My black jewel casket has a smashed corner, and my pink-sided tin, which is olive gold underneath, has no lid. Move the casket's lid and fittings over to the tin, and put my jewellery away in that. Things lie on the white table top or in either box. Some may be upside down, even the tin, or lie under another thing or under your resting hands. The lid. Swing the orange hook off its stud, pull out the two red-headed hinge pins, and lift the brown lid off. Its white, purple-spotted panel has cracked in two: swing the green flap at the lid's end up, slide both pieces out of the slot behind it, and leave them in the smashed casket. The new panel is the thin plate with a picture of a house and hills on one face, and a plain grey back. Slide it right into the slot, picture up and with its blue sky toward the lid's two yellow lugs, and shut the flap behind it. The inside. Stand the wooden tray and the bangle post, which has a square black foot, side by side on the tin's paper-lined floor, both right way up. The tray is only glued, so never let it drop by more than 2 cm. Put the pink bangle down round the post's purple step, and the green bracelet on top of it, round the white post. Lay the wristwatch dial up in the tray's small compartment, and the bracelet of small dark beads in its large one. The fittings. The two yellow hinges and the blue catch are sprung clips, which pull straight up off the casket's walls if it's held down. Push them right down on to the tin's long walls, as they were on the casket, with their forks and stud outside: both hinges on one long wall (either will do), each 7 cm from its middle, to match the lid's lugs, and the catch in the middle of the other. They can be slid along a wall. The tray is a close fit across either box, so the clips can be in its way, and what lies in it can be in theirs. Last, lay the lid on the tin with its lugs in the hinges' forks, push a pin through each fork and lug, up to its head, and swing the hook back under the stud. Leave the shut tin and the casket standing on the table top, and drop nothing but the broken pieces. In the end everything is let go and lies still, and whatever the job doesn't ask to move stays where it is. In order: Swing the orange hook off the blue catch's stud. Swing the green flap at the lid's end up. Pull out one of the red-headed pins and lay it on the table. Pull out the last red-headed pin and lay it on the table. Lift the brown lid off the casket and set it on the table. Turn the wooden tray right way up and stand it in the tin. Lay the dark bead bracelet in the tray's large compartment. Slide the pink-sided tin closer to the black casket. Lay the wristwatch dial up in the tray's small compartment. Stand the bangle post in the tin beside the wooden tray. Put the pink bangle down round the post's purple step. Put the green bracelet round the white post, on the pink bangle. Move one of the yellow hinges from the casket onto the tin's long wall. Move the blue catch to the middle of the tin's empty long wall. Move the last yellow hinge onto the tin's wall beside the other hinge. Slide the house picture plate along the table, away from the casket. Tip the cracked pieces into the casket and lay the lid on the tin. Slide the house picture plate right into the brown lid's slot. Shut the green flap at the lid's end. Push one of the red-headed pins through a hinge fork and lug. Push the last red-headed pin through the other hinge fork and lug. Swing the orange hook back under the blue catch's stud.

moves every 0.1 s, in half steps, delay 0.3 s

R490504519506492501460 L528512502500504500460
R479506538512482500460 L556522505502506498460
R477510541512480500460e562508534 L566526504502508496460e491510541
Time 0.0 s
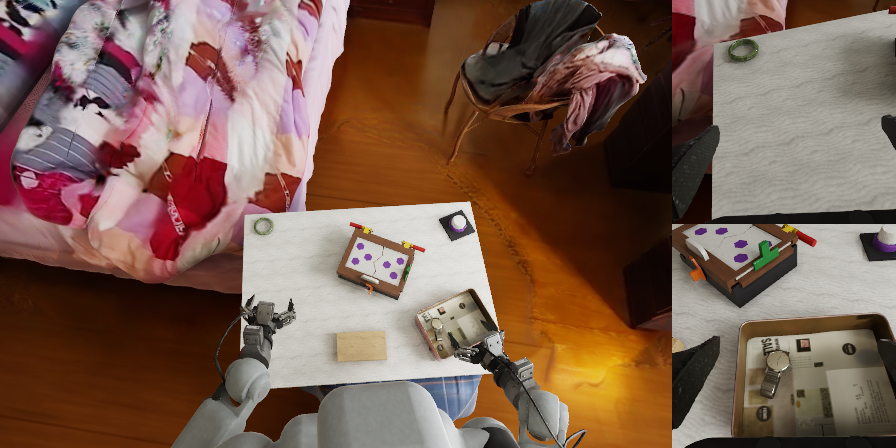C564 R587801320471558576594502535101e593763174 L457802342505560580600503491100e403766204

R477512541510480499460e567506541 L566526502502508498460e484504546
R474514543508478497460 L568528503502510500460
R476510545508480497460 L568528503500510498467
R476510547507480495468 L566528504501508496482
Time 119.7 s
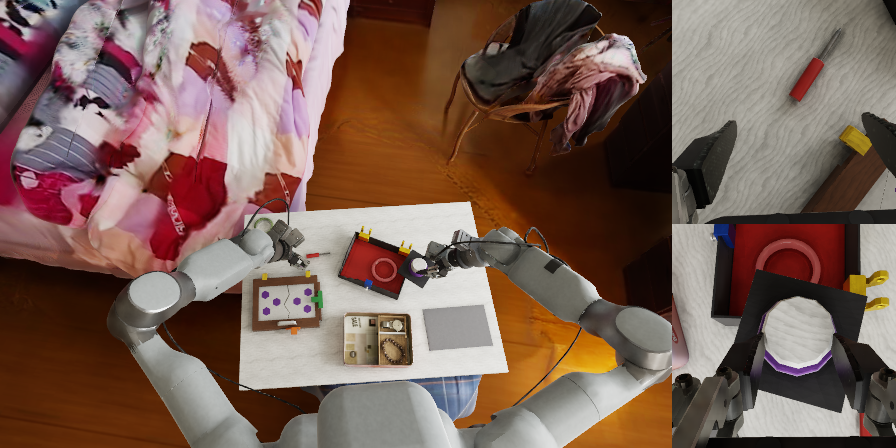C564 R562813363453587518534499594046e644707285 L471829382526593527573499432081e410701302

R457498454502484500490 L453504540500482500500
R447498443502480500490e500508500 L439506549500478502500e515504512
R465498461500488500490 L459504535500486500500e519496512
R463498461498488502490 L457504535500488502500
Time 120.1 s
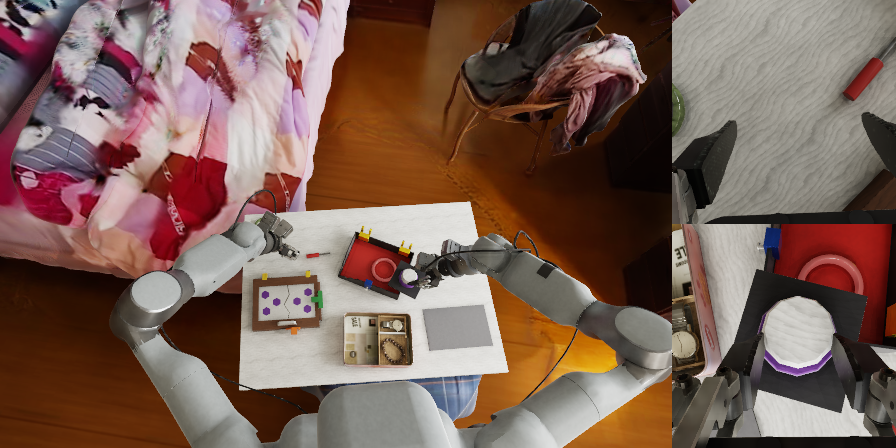C564 R554813355452587513524499597046e644707285 L462830390522593530581499441081e410703303

R458500452500484500490 L446506542500482502500
R447500441500480500490 L437506550500478502500
R465500459500488500490 L458506533500486502500
R467500461500488500490 L459504535500486502500
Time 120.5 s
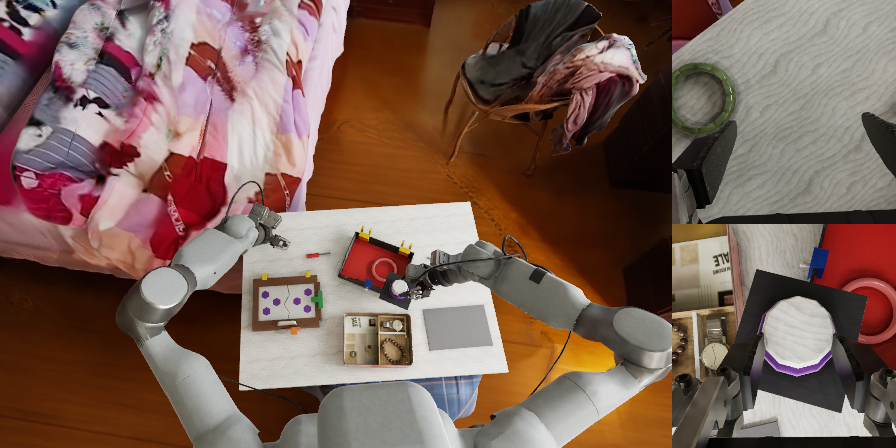C564 R547813346451587508514499599046e643707285 L453830398519593531587499451081e413704305

R460502453500484500490 L453506540498482500500
R449500441500480500490 L441504549500478500500e528518520
R467500461500488500490 L457502535502484500500e524506515
R465502461500488500490 L478502513
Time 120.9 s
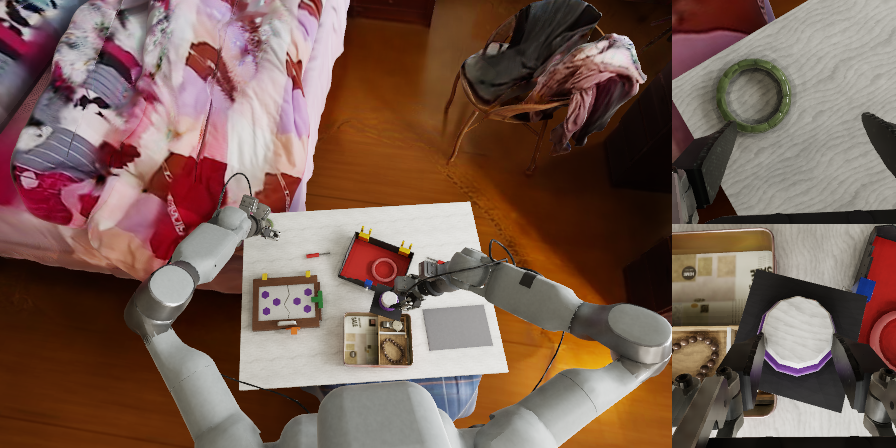C564 R539813337450587502504499600046e642707288 L444831405514594532593499462081e415707307

R458506452500486500490 L492502501
R453506444500482500490
R467504461500488500490
R475512473500490500490 Le515490508
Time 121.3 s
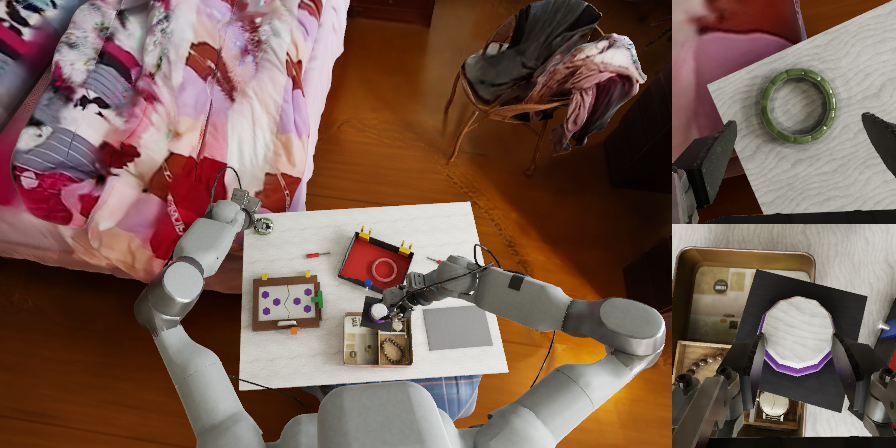C564 R531813328450587497493499600046e640707291 L437832410511593534596500471081e419708309

R479518477502492500490 Le519488510
R481520477500492500490 L494500501
R485516478500492500490 L496500499
R488514486
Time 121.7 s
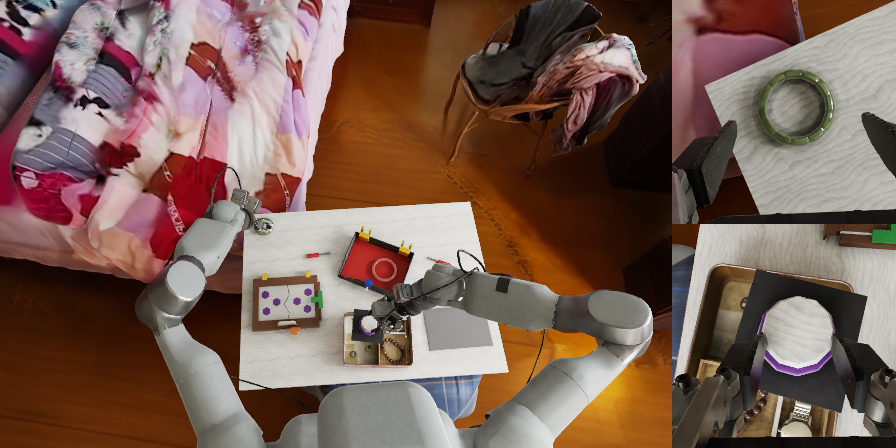C564 R524815321450587493485499599046e636708296 L438832411511593534596499471081e420708310

R491510489500496500490
R491508489 Le513492508
R493508491 Le517490508
R493508493500498500490
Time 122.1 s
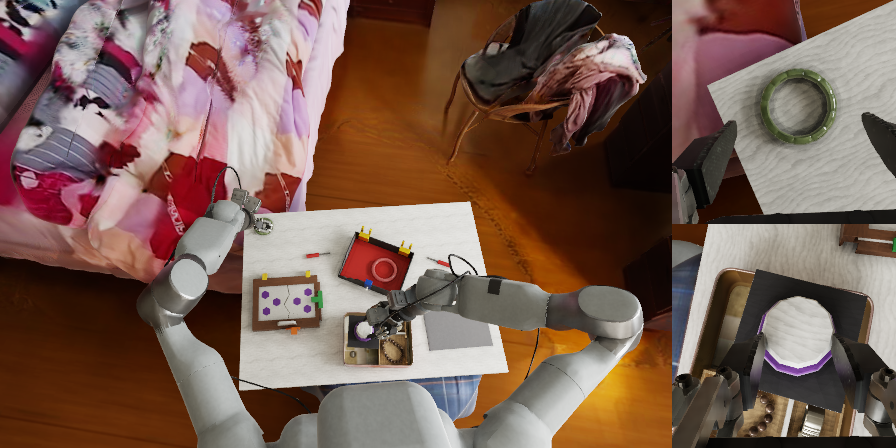C564 R522818317451587491481499598046e634709299 L437832411511593534596500471081e421706311

R493508491500496500490
R495508493
R498506498
R498502500
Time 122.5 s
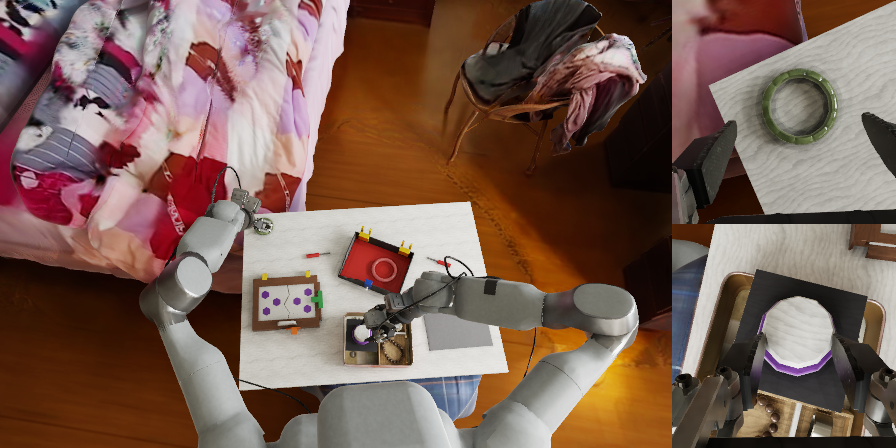C564 R520819315451586489479500598046e633710300 L437832411511593534596500471081e423705311

hold
hold
hold
R504514501500498498490
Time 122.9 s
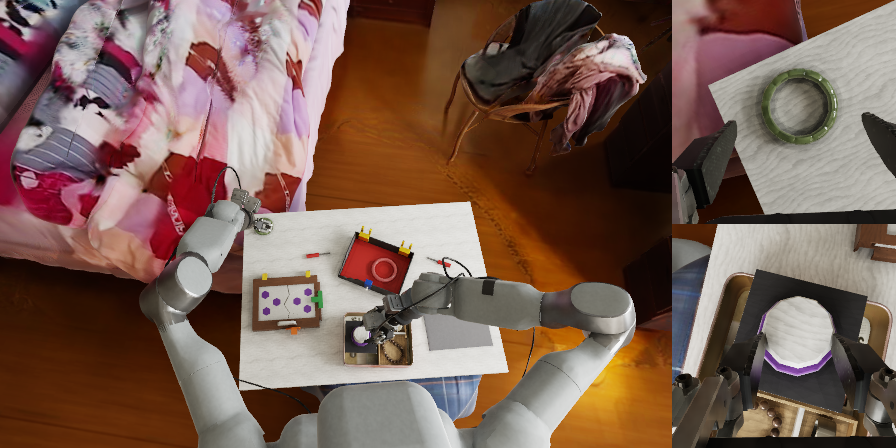C564 R520820315451586489478500598046e632711301 L437832411511593534596500471081e423705311

R508528501
R506536501
R502536502
R500532500
R500528502
R500518500
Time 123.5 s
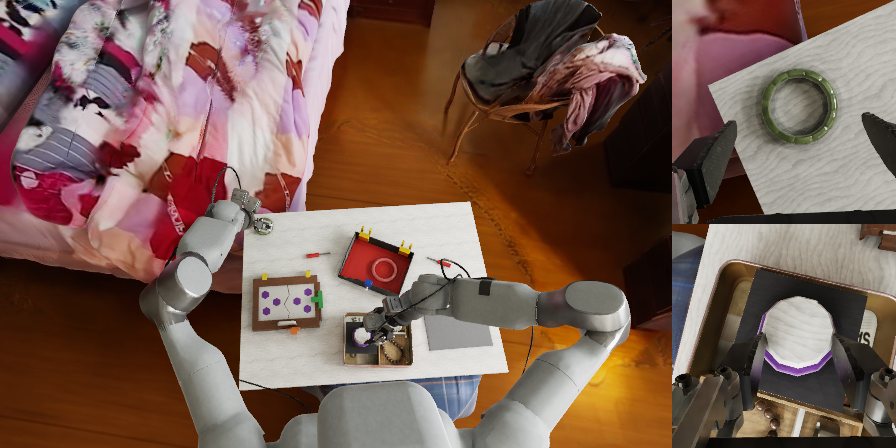C564 R520825315452587489477500597046e631712302 L437832411511593534596500471081e423705311

R500514502
R500514502
R502516502
R502512500
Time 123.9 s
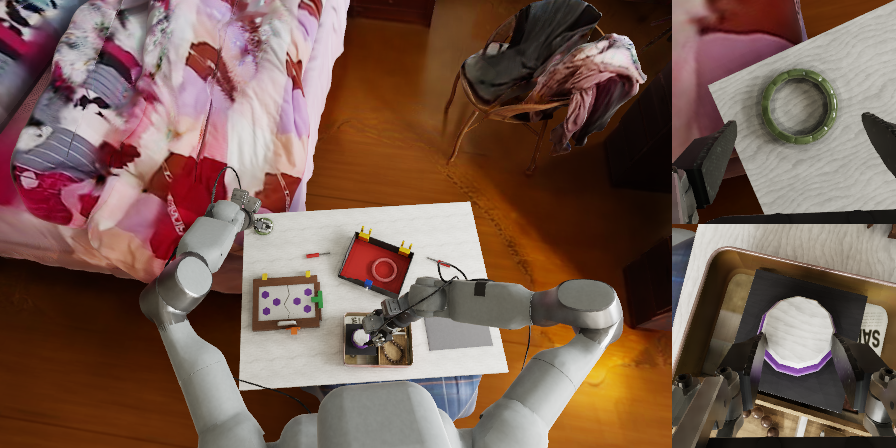C564 R520830315452587489477500597046e630715304 L437832411511593534596500471081e423705311

R500510500
R500510500
R500512502
R502510502
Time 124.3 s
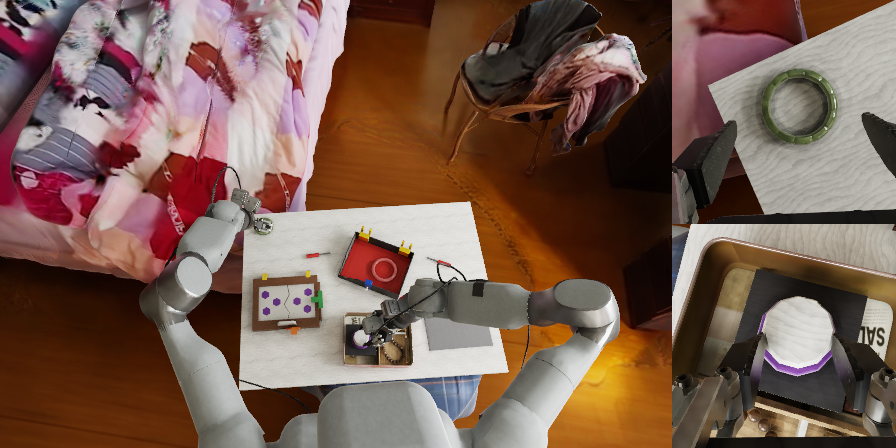C564 R520832315452587489477500597046e629716304 L437832411511593534596500471081e423705311

R502506502
R500502502
hold
hold
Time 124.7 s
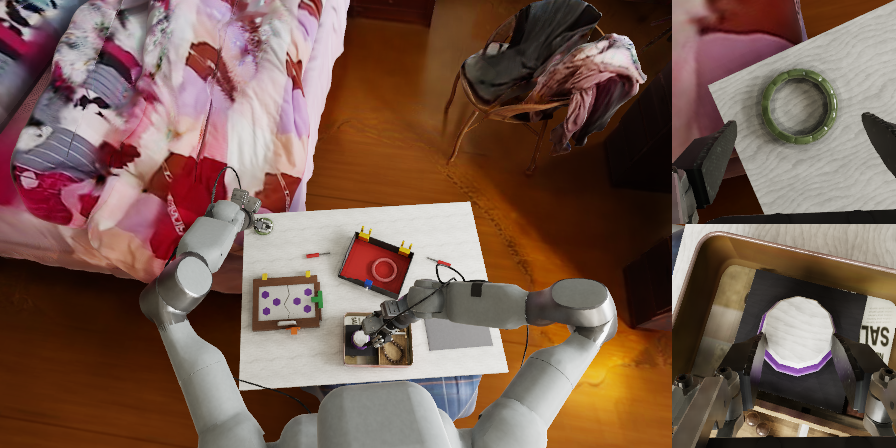C564 R520834315452587488477500597046e628717305 L437832411511593534596500471081e423705311

hold
hold
R502500500500500498514
R502500500500500498511
R500500500500500500509
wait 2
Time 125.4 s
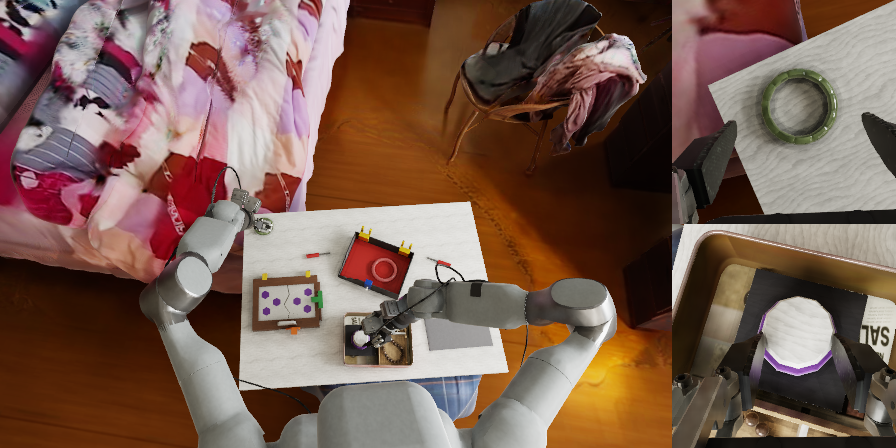C564 R520835315452587489477500597050e628717305 L437832411511593534596500471081e423705311

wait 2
R508470503
R516442504
R517426506
R515424506
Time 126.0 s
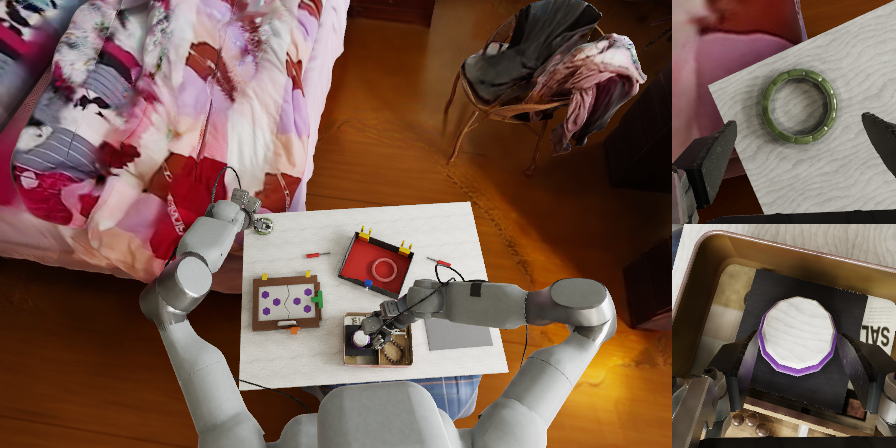C564 R520834315452587488477500597055e629716304 L437832411511593534596500471081e423705311

R508454503
R500482502e509504489
R501498496e505510495
hold
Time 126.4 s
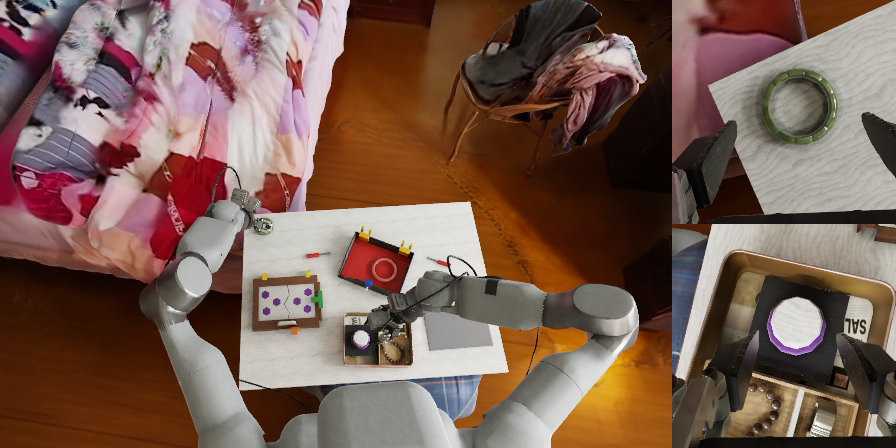C564 R524821316452587489477500597055e633710299 L437832411511593534596500471081e423705311

hold
hold
hold
hold
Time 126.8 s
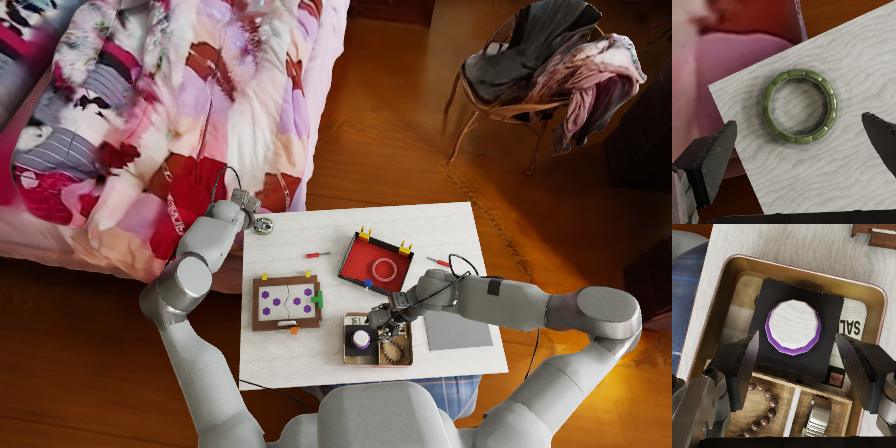C564 R524820316452587489477500597055e634710298 L437832411511593534596500471081e423705311

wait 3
R508500529501504496540
R519500557501510492540
R521498571503512492530
R521498571503512492511
R523498573501512492500
R521496571501512492500
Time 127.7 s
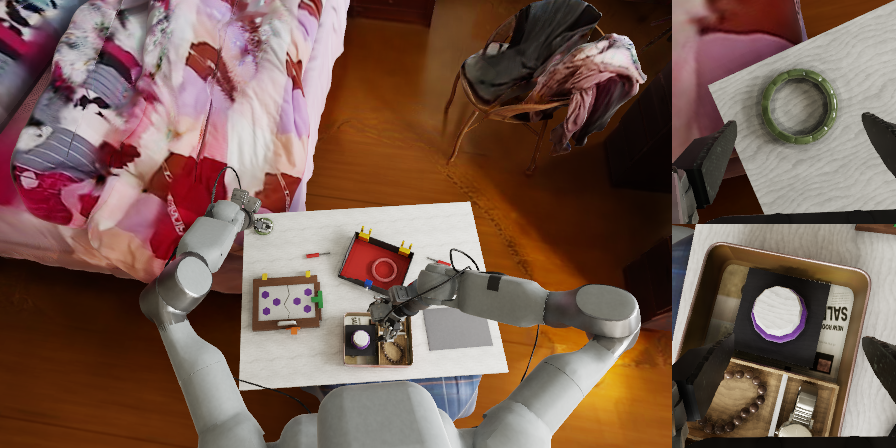C564 R526820322455589490481501598090e633710299 L437832411511593534596500471081e423705311

R523498573503514490500
R521498573503514490500
R519496571501512492500
R521496573501510494500
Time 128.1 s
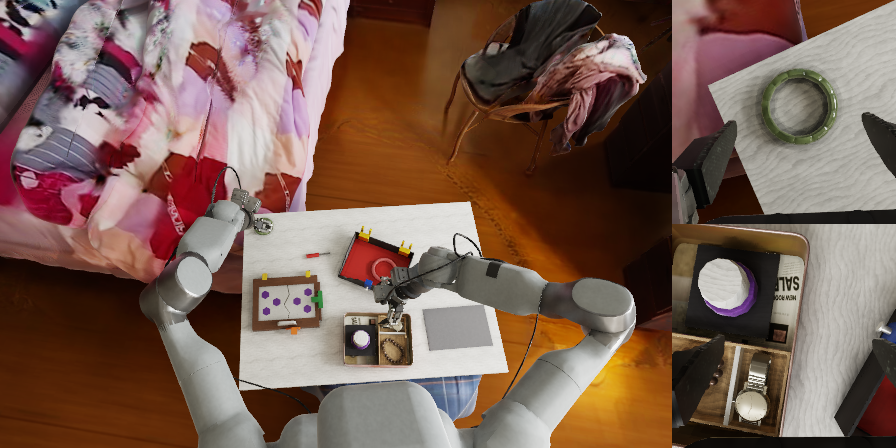C564 R531820335460591495489501599096e631708302 L437832411511593534596500471081e423705311

R525498576503512492500
R523498571503512492500
R521498569503510494500
R521500571501510494500
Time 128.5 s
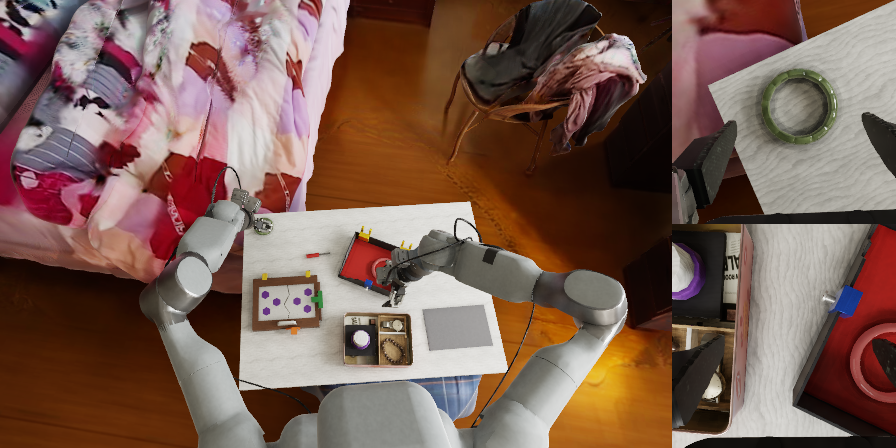C564 R535821349465594498497501600096e627707305 L437832411511593534596500471081e423705311

R520502567501510494500
R513502544502508496500
R511514528501506496500
R507522523501506496500e480498516
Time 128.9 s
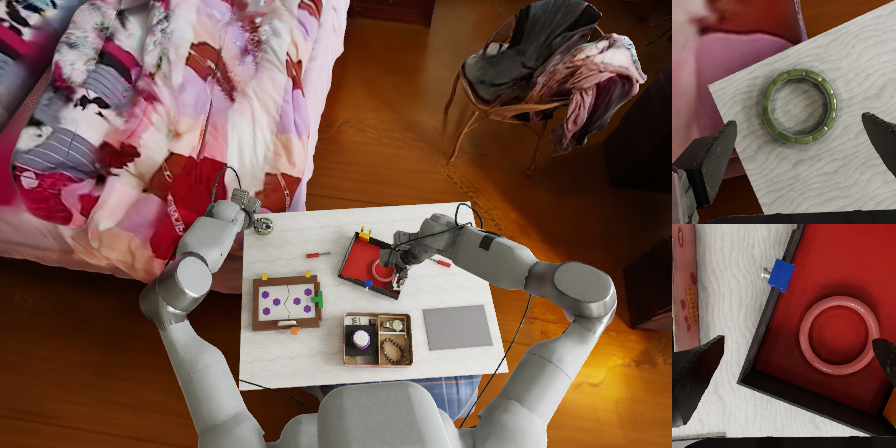C564 R539821362469595501504500600096e623707309 L437832411511593534596500471081e423705311

R505524521501506496500
R508520519
R506514517
R505514511500502498500
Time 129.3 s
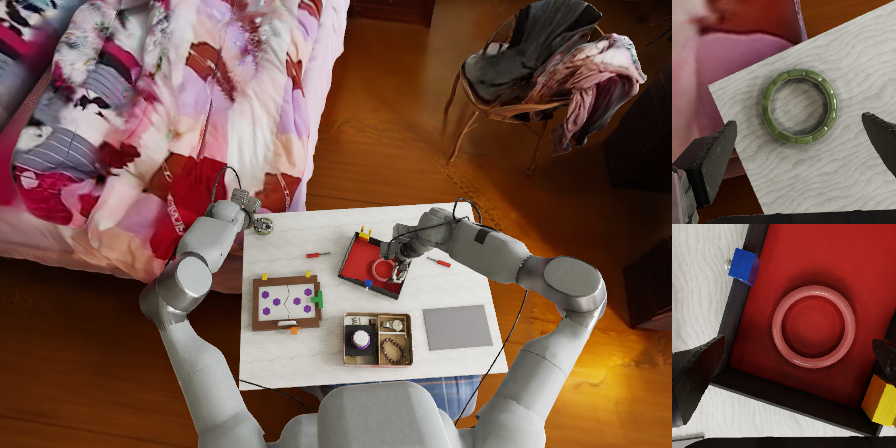C564 R541824367472596503508500600096e620707312 L437832411511593534596500471081e423705311

R503510508e485490510
R501510508500502498500e483486510
R506508515
R504506515502504498500
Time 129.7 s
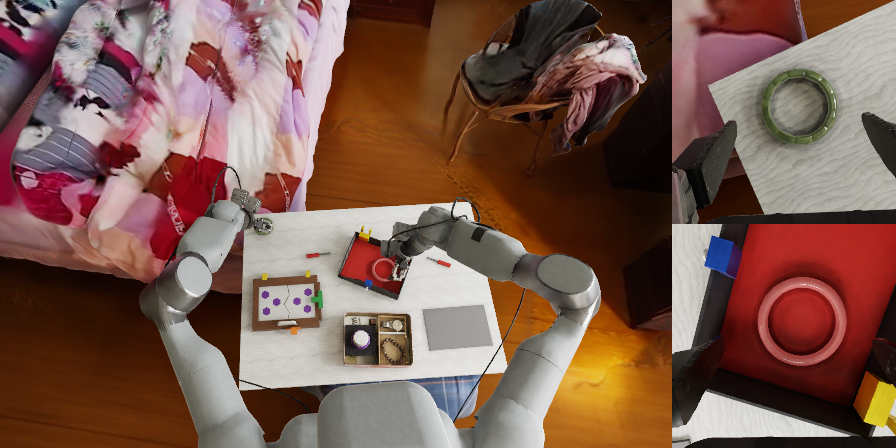C564 R542827370473596503510500600096e618708313 L437832411511593534596500471081e423705311

R503506510
R499504504
Re491492505
Re494490503
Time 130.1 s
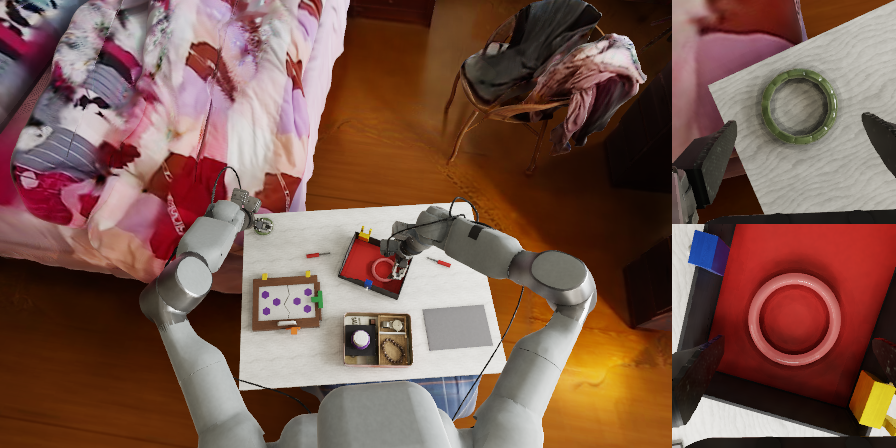C564 R543828371474597504511499599096e615707315 L437832411511593534596500471081e423705311

R501498504
R499498504
R499498504
R499496504
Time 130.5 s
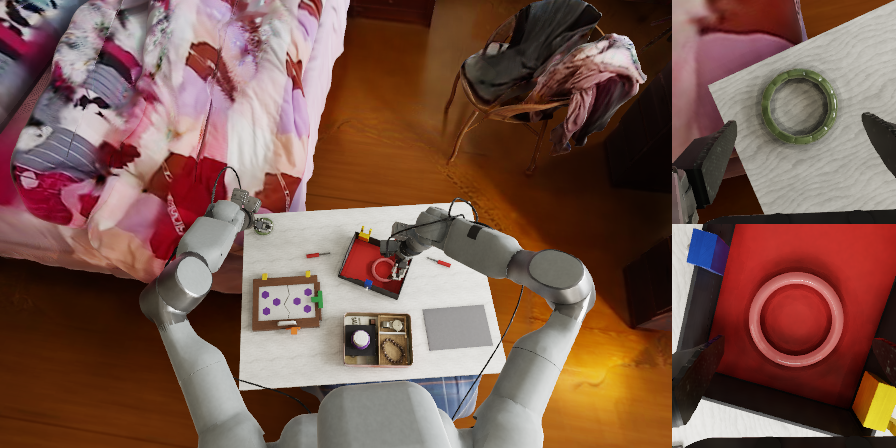C564 R543829371475597504512499599096e615706315 L437832411511593534596500471081e423705311

R499496504
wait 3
R498518502
R496534499
R497532494
R497526496
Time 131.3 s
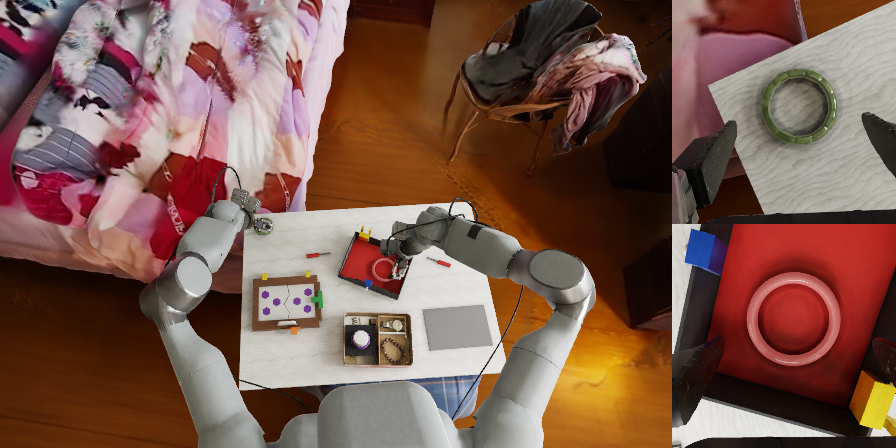C564 R543829372474597505512498599096e615706315 L437832411511593534596500471081e423705311

R496524501
R494524499
R496516499
R496512499e487498508
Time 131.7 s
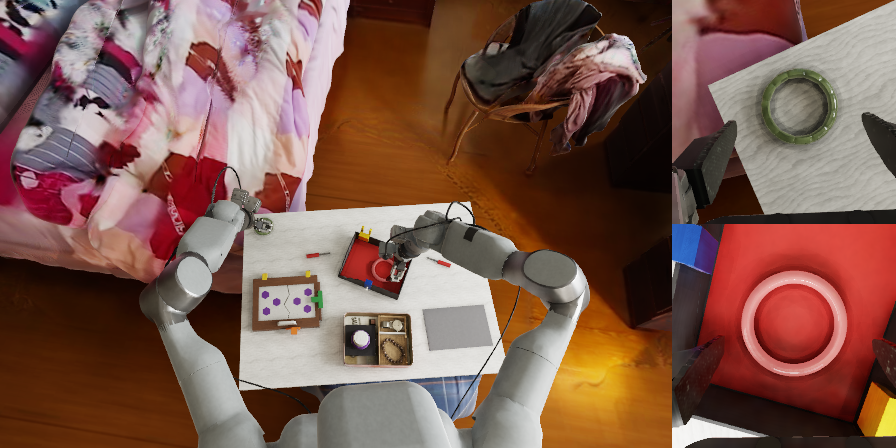C564 R542835372474597505512498599096e613709316 L437832411511593534596500471081e423705311

R496512501e485496508
R500512502
R500512502
R498514500
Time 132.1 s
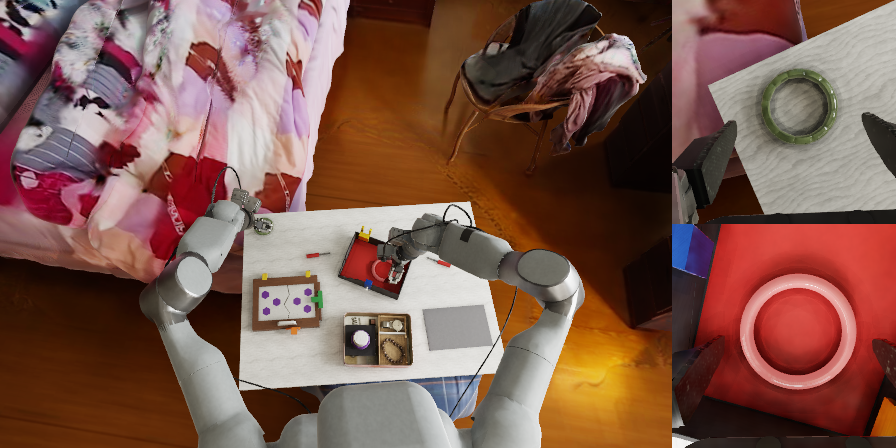C564 R541838371474596504512499599096e611710317 L437832411511593534596500471081e423705311

R496514499
R498508500
hold
hold
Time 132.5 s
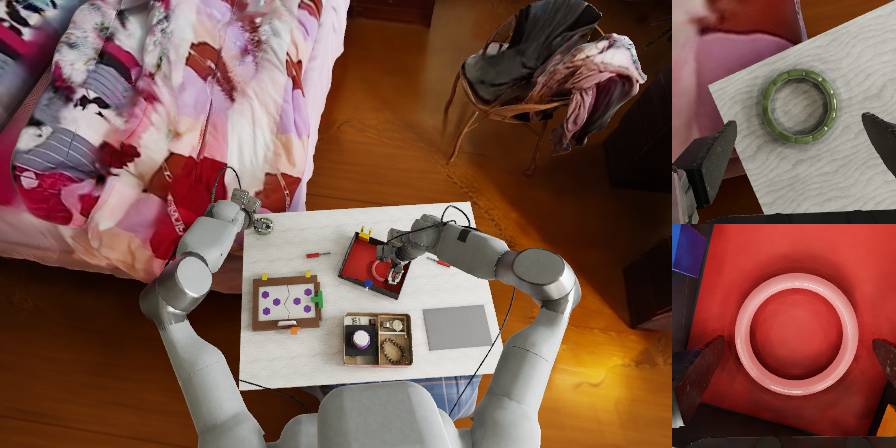C564 R541840372474597504512499599096e610711318 L437832411511593534596500471081e423705311

hold
R500502500500500500494
R500502500500500500494
R500500500500500500488
R500500500500500500488
R500500500500500500488
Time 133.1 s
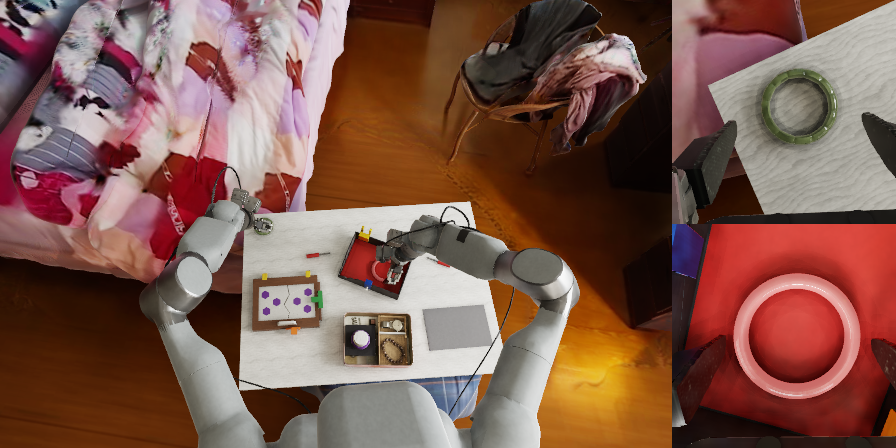C564 R540840372474597504512499599094e610711318 L437832411511593534596500471081e423705311

R500500500500500500488
R500500500500500500488
R500500500500500500494
R500500500500500500494
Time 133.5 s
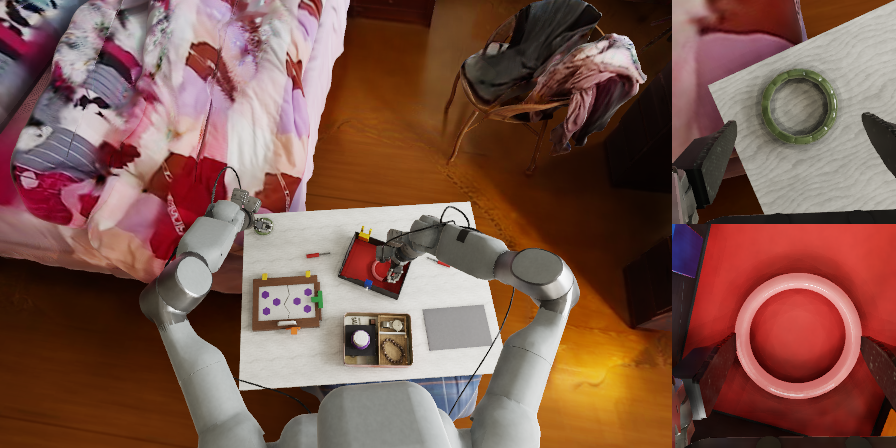C564 R540840372474597504512499599082e610711318 L437832411511593534596500471081e423705311

R500500500500500500494
R500500500500500500504
hold
hold
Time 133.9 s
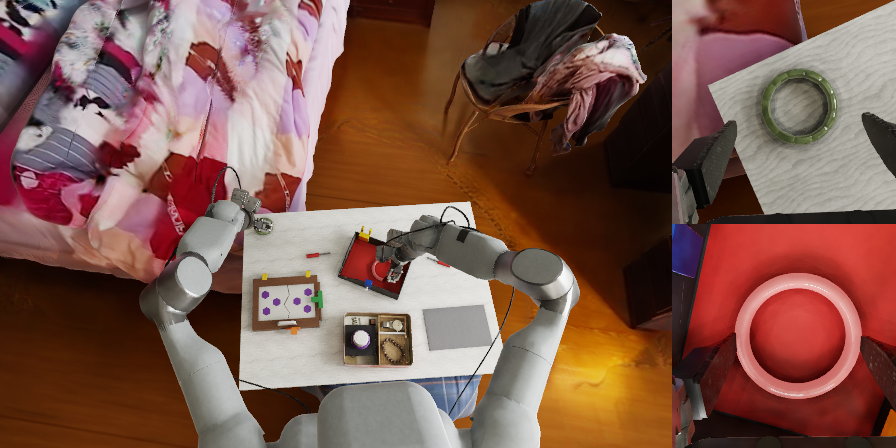C564 R540840372474597504512499599082e610711318 L437832411511593534596500471081e423705311

R500480500
R500458500
R498440500
R496436498
R487424474
R480412453
R470438438
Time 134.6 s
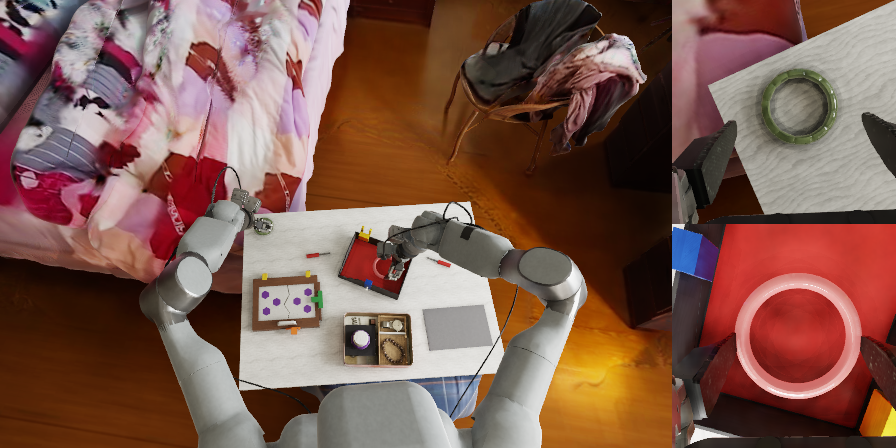C564 R541833371475597504512499599082e612707317 L437832411511593534596500471081e423705311

R466472431
R469492424e507476491
R480492453e494468497
R483494456
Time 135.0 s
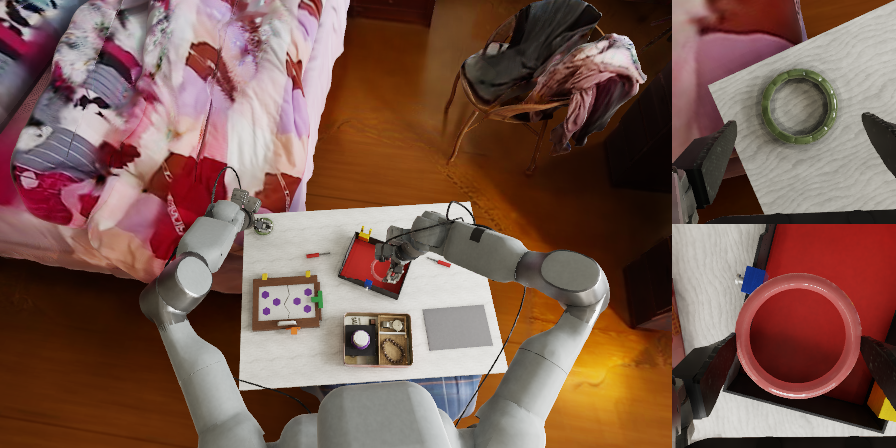C564 R537820363475597505513498599082e617699312 L437832411511593534596500471081e423705311

R481498443
R473498424
R480496451e488472500
R480498451e481466504
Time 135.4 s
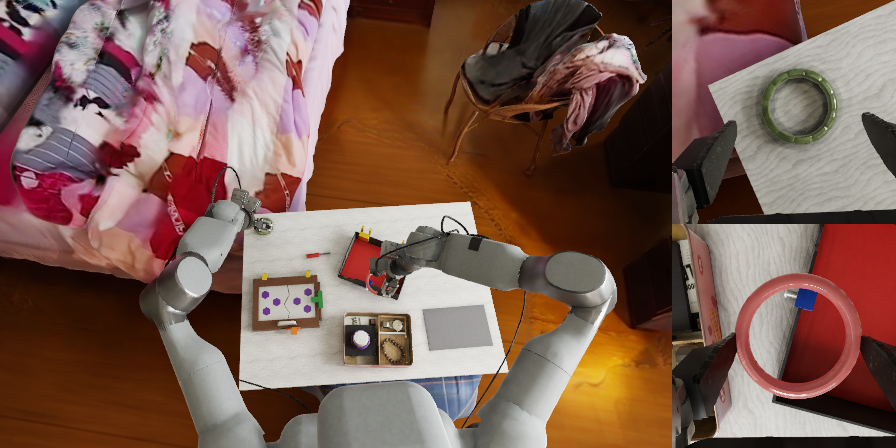C564 R533819352475597505512498599082e618695311 L437832411511593534596500471081e423705311

R483498445
R475498424
R482498449
R482500449e479474505
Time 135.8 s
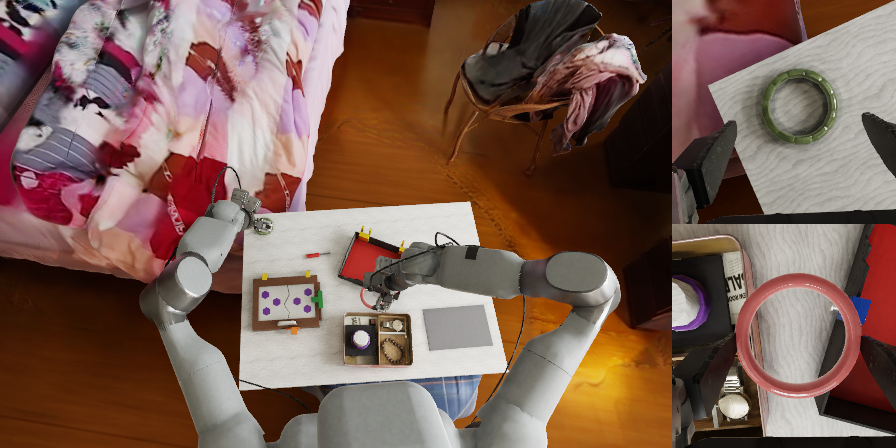C564 R529819342474597505513498599082e617692311 L437832411511593534596500471081e423705311

R479500441e473468509
R480500433
R486500452
R488512464e470484512
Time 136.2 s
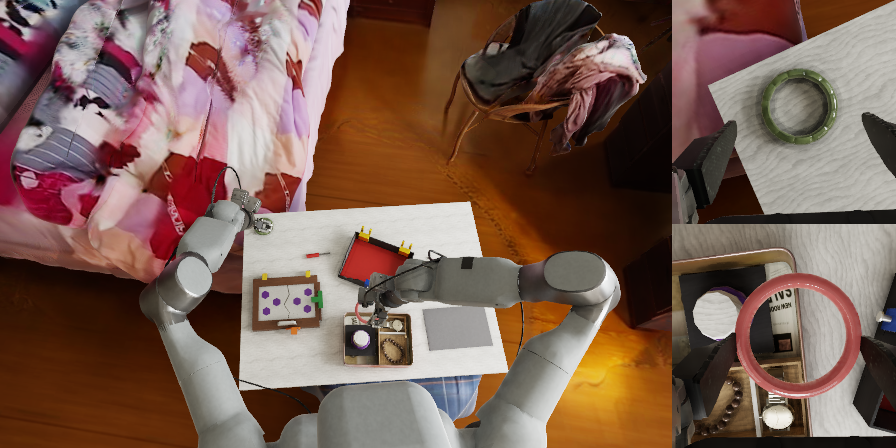C564 R524819330474596505513498599082e615690311 L437832411511593534596500471081e423705311

R490520470e458480517
R497520473
R497516479
R494514481e464484512
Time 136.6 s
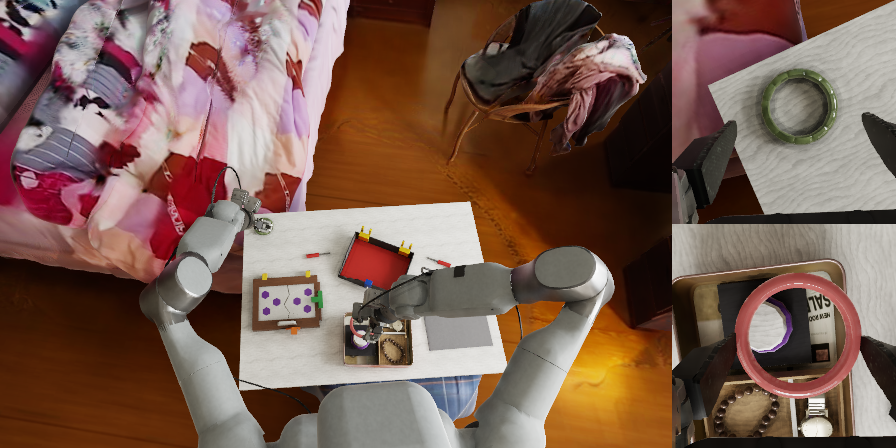C564 R521821322474596505512499599082e611688313 L437832411511593534596500471081e423705311

R496512483e458474513
R503510492
R501508492
R497506490
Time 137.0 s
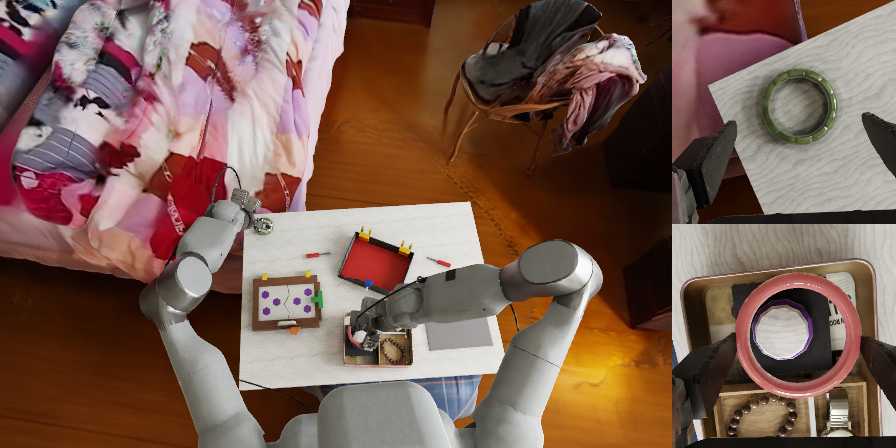C564 R519824318474596504512499599082e605686316 L437832411511593534596500471081e423705311

R498508488e471486506
R497508490e467482508
R502504496
hold
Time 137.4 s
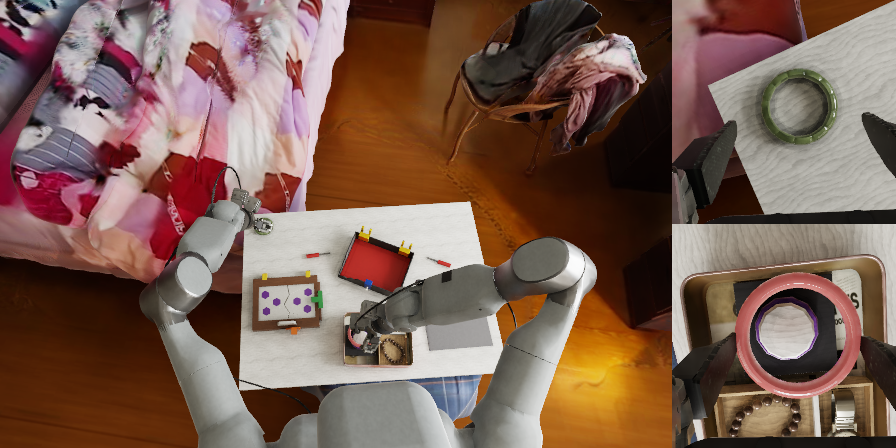C564 R519826316474596505512499599082e602685317 L437832411511593534596500471081e423705311

hold
hold
R500512498
R500526498
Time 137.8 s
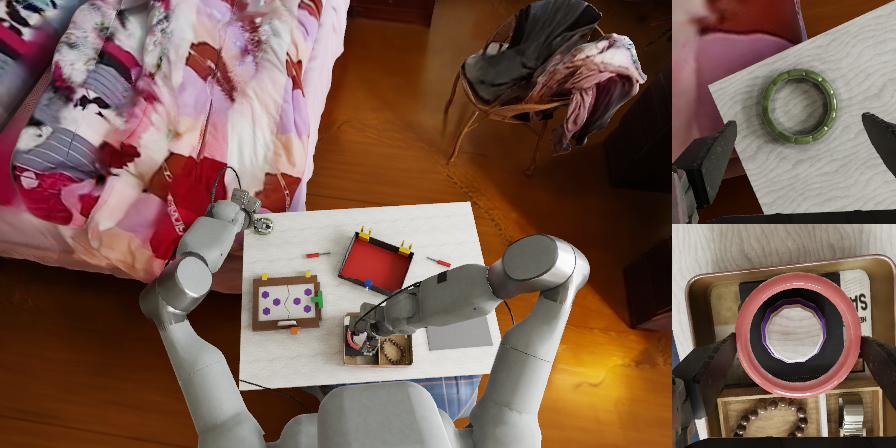C564 R519827315474597504512499599082e598683318 L437832411511593534596500471081e423705311

R502534496
R502532498
R502518500
R502516500
R500518502
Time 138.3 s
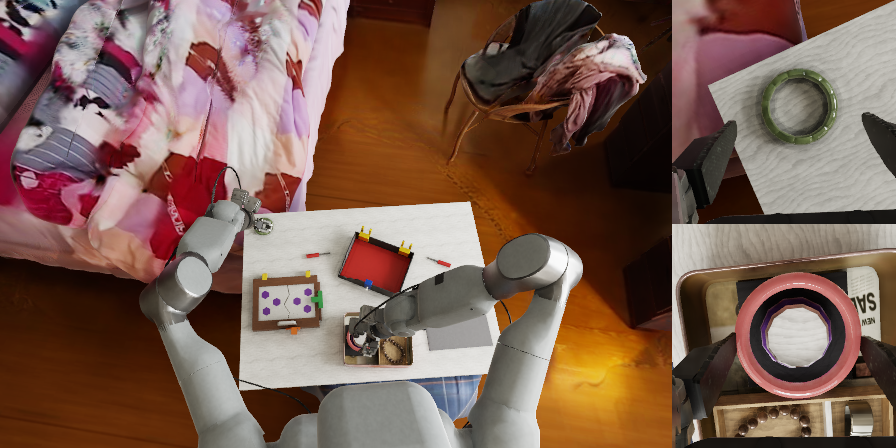C564 R519831315474597504512499599082e597686320 L437832411511593534596500471081e423705311

R500520500
R500512500
R502510500
R502512500
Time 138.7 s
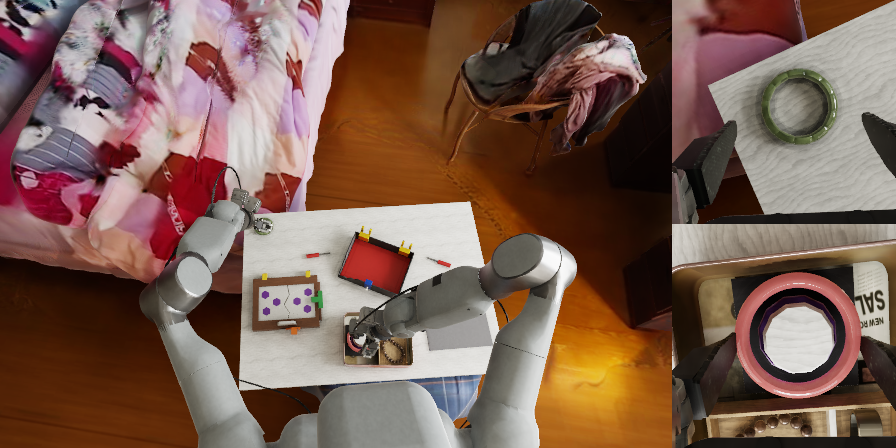C564 R519835315474597504512499599082e596689321 L437832411511593534596500471081e423705311

R500514500
R500512500
R500512502
R502508502
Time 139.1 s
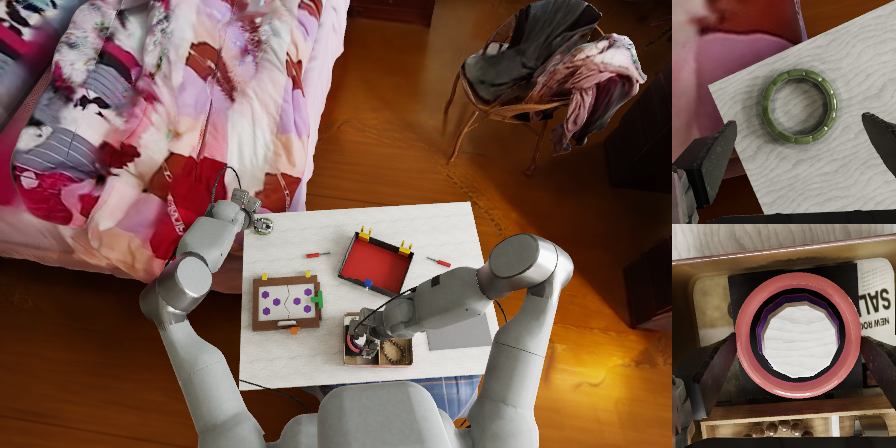C564 R519837315474597504512499599082e595691321 L437832411511593534596500471081e423705311

hold
hold
hold
R500500500500500500514
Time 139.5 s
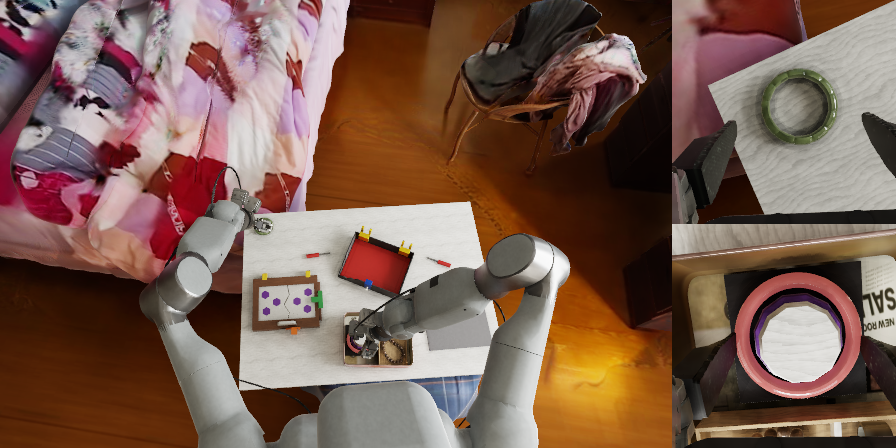C564 R519839315474597504512499599082e595692322 L437832411511593534596500471081e423705311

R500500500500500500509
R500500500500500500506
hold
hold
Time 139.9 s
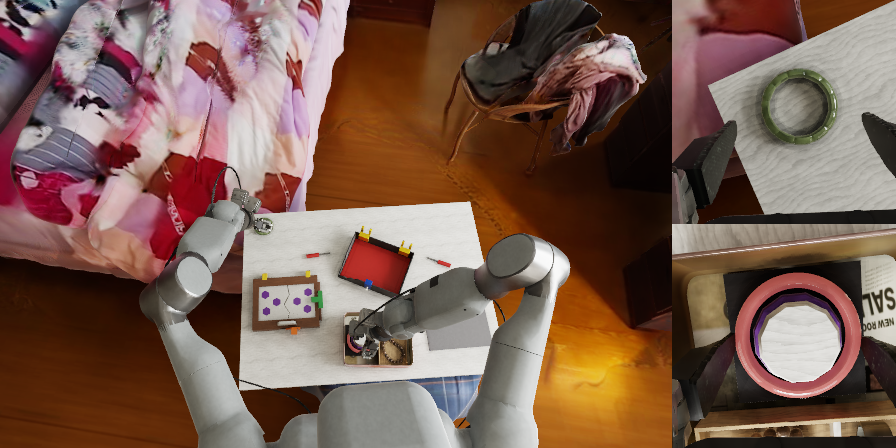C564 R519839315474597504512499599087e595692322 L437832411511593534596500471081e423705311

hold
R504470499
R508442499
R506424501
R506424499
R502454498
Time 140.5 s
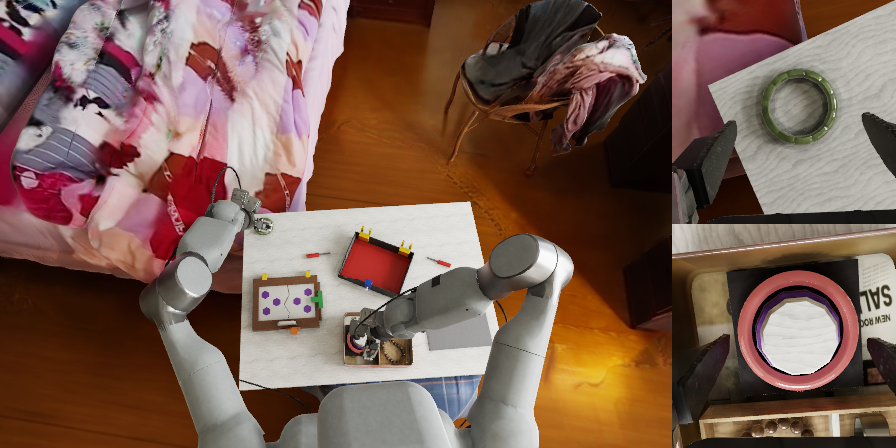C564 R520835315475597504512499599091e596690321 L437832411511593534596500471081e423705311

R500484498
R501498496
hold
hold
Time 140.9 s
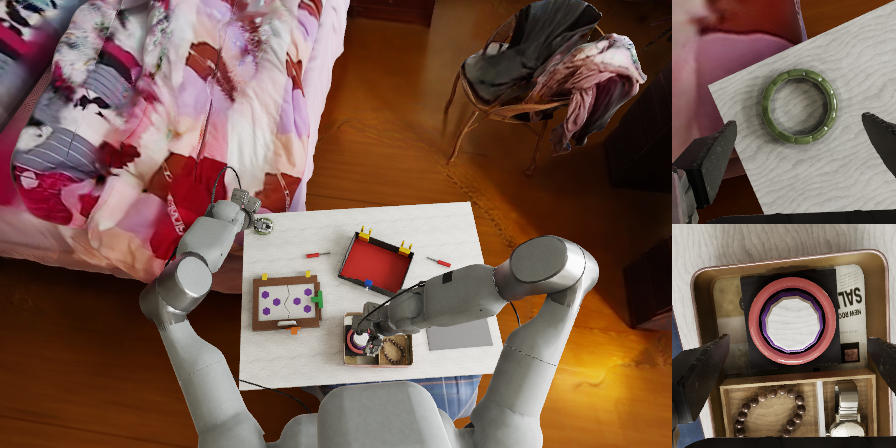C564 R521824315474597505512498599091e600680316 L437832411511593534596500471081e423705311

hold
L501500496
L503498490
L501496490
L501496494
Le506494503
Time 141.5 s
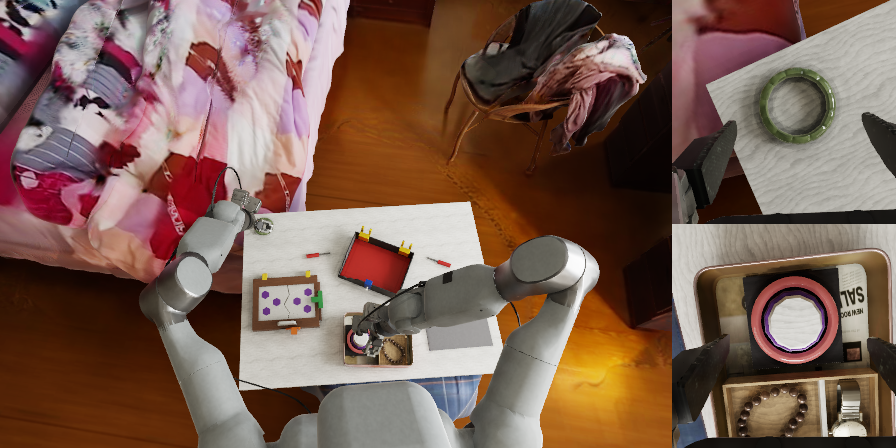C564 R521824315474597505512498599091e601680316 L438832410511593534596500470081e422705311

Le508496503
hold
hold
hold
